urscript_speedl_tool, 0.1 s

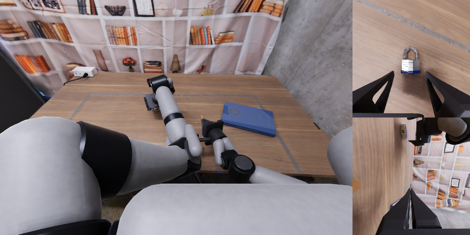R 117 444 404, -28 22 93, -6 -98 21, 1. L -103 493 563, -20 85 49, 92 -1 40, 73. Base. Camera 541, 0 72 69, 100 0 0

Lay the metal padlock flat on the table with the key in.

speedl(in_tool([0.000, 0.000, 0.000, 0.00, 0.00, 0.00]), a=5) # right
rq_move(255) # right
speedl(in_tool([0.020, 0.004, -0.001, 0.00, 0.01, -0.05]), a=5) # left
rq_move(47) # left
set_base([0.000, 0.000, 0.00])
